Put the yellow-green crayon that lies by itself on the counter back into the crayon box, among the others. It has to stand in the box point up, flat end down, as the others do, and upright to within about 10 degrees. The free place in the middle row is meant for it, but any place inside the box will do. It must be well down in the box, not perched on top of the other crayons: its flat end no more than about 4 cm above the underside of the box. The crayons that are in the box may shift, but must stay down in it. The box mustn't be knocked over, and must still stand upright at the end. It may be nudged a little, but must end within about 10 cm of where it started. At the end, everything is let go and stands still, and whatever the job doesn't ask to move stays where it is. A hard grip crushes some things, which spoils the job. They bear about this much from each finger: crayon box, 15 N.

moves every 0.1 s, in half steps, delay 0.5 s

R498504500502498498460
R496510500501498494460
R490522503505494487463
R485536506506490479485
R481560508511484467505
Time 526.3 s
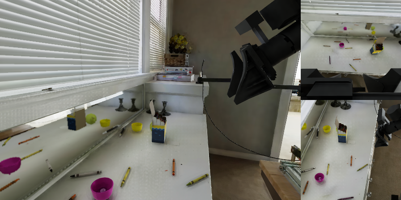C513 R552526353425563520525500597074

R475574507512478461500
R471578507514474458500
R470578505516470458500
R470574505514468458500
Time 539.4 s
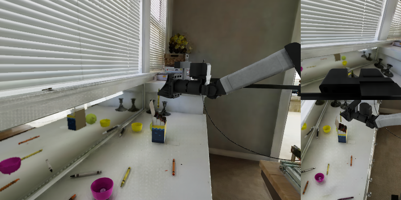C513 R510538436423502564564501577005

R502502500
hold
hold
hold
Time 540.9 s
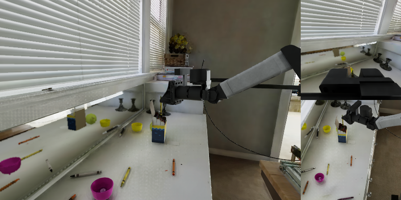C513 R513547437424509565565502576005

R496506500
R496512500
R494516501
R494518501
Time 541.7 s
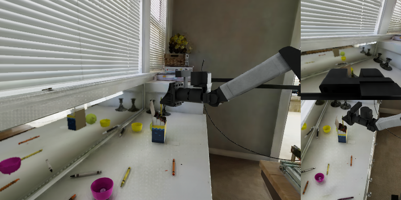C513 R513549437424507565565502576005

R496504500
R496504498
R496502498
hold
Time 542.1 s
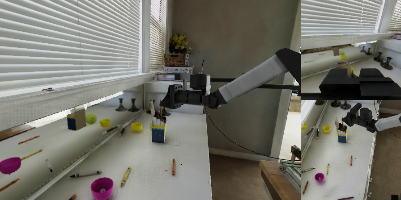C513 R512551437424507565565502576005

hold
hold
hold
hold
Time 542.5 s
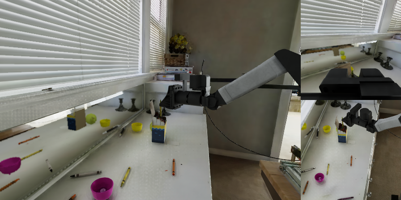C513 R512551437424507565565502576005

R498498496
hold
R500506498
R500512500
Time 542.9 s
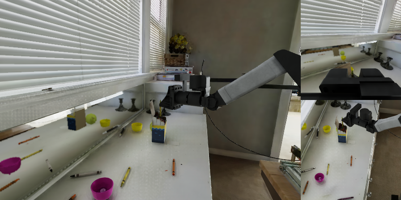C513 R512551437424507565565502576005

R500522500
R500530500
R500534500
R500530500
R500522500
R500516498
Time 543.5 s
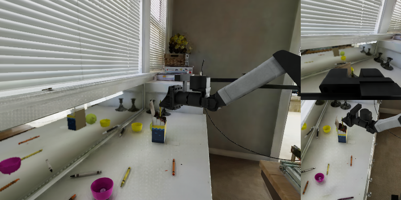C513 R512552437424505565565502576005

R500514498
R500514500
R500514500
R498514500
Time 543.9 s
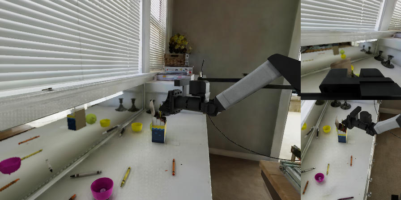C513 R512557437424506565565502576005

R500512500
R500508500
R500506498
hold
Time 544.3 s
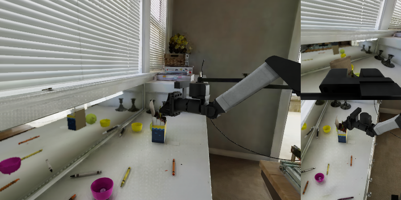C513 R512559437424506565565502576005

hold
hold
R500502500500500500514
R500502500500500500510
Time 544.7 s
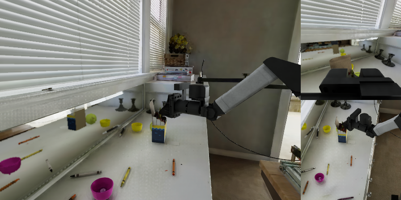C513 R512561437424506565565502576005

R500502500500500500509
R500502500500500500495
hold
hold
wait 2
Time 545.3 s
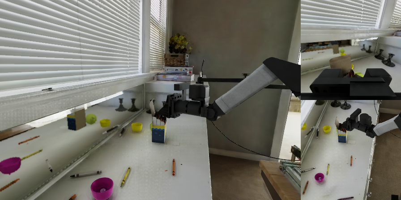C513 R512561437424506565565502576016

R500492500502500502500
R500484500502500504500
R500468500505500506500
R500456500507500509500
R502440498509500511500
R504428498509500511500
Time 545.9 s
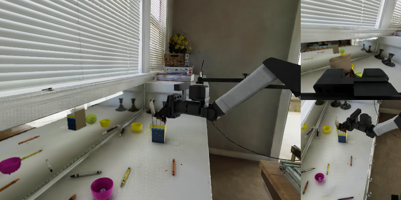C513 R512561437424506565565502576014

R511422491509500509500
R515410486509500511500
R522404482509500511520
R528404479509500511520
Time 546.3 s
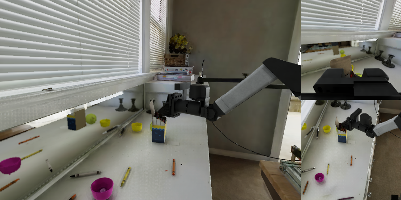C513 R512559438424502565565502576014

R522418482507500509509
R520432482507500507500
R520442482505500506500
R522446482505500506500
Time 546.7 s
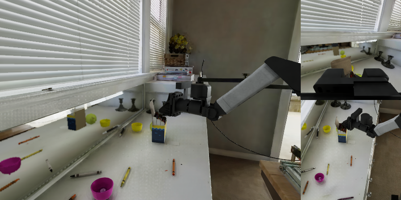C513 R513556436424502565565502576026

R519442486505500506500
R517442486507500507500
R517444486505500508500
R516448484505500506500
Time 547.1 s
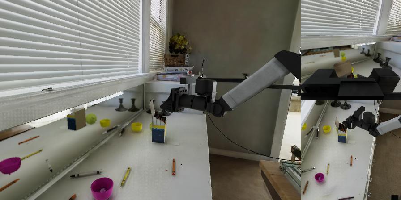C513 R516553434424501565565502576035

R515446486505500506500
R515444488507500505500
R511446491507500507500
R509448493505500506500
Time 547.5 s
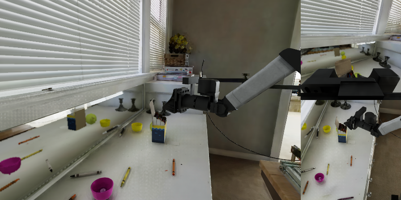C513 R518553432424502565565502576035

R508450495505500506500
R506446495507500507500
R506446495507500507500
R506446495507500507500
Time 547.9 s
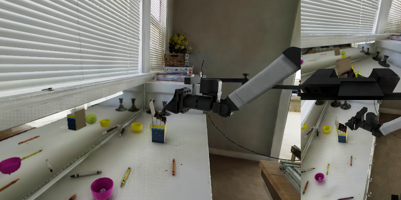C513 R520553431424503565565502576035

R504452496505500506500
R502470498
R500492500
hold
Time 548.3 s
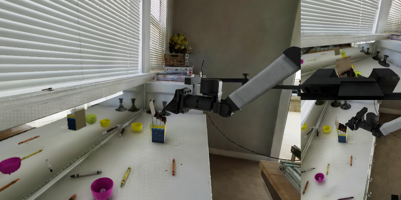C513 R520552431424503565565502576035

hold
hold
hold
hold
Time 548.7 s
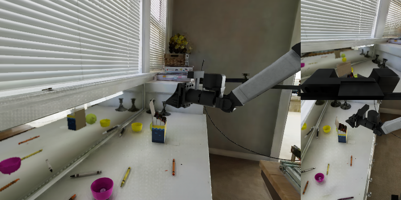C513 R521546430424499565565502576035

hold
hold
hold
hold
hold
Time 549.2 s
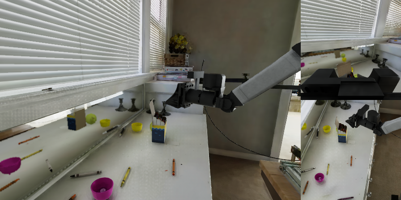C513 R521546430424499565565502576035

hold
hold
hold
hold
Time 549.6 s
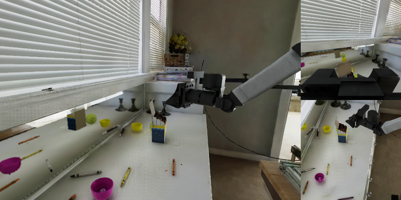C513 R521546430424499565565502576035

hold
hold
hold
hold
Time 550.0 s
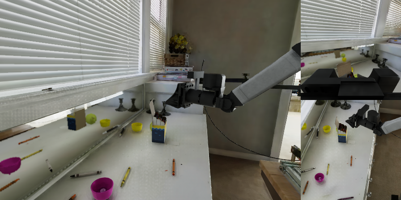C513 R521546430424499565565502576035

done
